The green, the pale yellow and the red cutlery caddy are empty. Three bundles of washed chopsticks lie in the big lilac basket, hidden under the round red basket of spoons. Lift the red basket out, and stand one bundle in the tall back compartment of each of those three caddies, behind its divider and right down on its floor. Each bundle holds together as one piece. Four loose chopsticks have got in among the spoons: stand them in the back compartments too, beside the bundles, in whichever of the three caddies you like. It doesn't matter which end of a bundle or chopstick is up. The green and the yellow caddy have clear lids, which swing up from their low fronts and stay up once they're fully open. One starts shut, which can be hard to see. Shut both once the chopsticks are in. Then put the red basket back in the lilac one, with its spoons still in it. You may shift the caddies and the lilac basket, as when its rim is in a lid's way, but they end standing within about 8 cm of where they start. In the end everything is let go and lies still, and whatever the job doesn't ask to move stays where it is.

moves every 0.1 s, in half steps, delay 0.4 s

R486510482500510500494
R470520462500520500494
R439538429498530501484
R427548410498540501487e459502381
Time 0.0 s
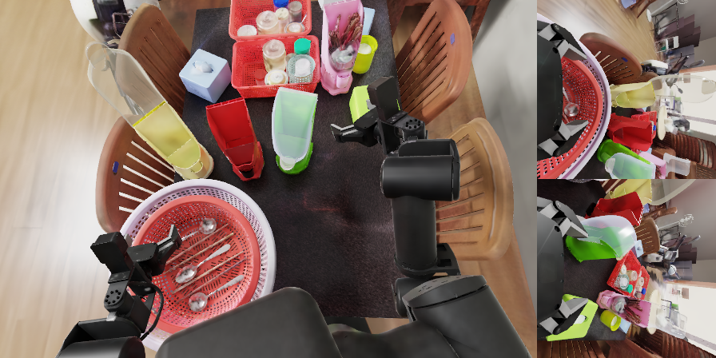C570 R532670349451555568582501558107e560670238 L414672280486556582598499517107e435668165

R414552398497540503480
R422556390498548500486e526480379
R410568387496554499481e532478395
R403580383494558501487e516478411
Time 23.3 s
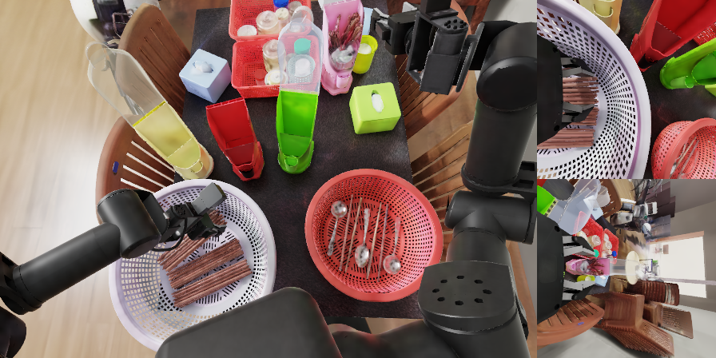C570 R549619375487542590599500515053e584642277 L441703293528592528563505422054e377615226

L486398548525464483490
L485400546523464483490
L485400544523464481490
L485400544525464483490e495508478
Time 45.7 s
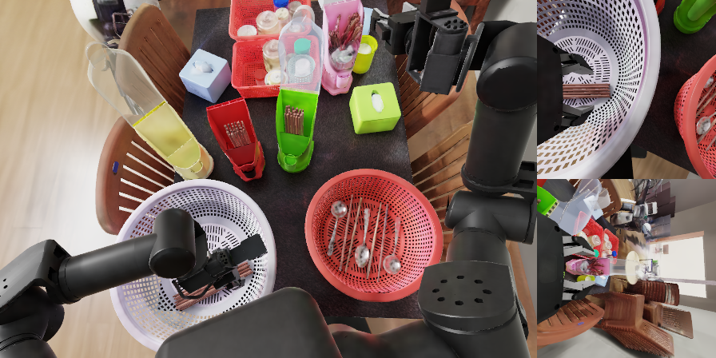C570 R549619375487542590599500515053e584642277 L456711255508600504544500410064e386625235

hold
hold
hold
L503528505502498499495
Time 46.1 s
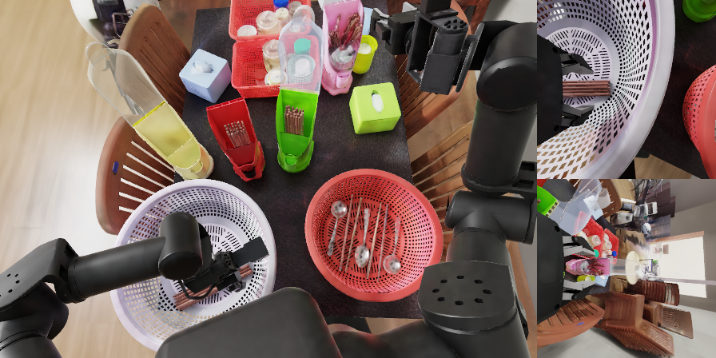C570 R549619375487542590599500515053e584642277 L456715255508600503545499410064e387627236

L506556510502494499495
L506562501498496500495
L506556499
L506550501
L505550497
L503526497500500500485
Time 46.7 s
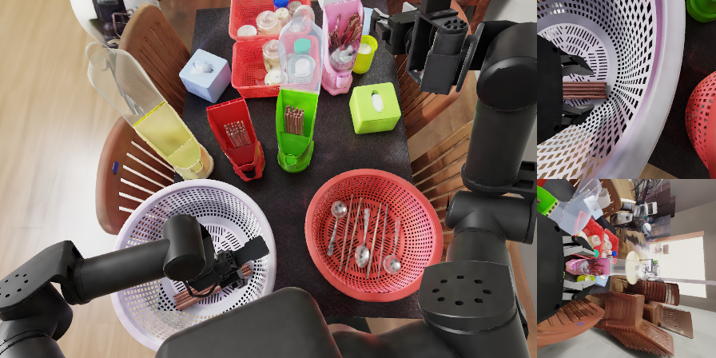C570 R549619375487542590599500515053e584642277 L457723257509599505547500412059e389630236

L499506496500500500485
L500498500500500500460
L500498500500500500460
L500498500500500500460
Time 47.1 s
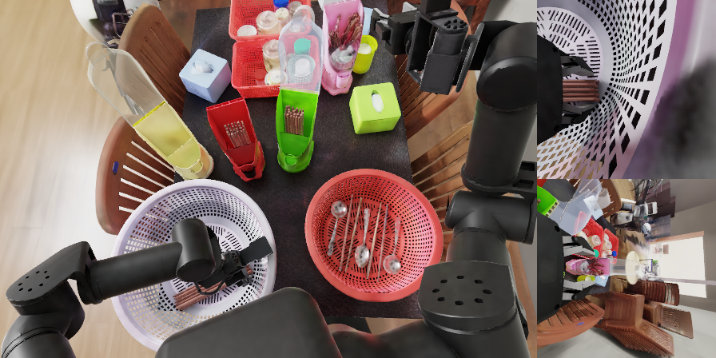C570 R549619375487542590599500515053e584642277 L458731257509599504547500412054e391633236

L502498500500500500460
hold
L500482500503500495490
L500466500506500491490
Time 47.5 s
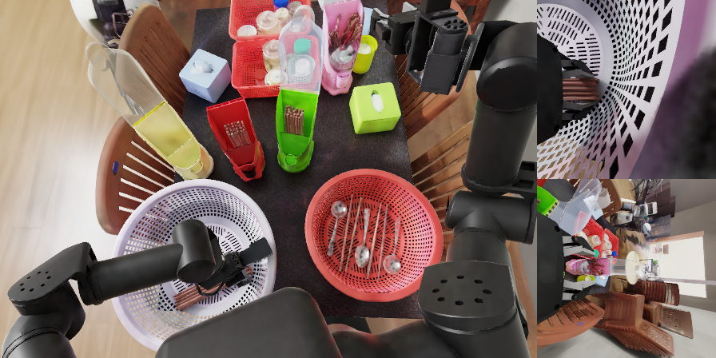C570 R549619375487542590599500515053e584642277 L458731257509599504547500412048e391633235

L497440505510496486490
L496422509513496481490
L479414526517484481490
L468414539520472484490e445470421
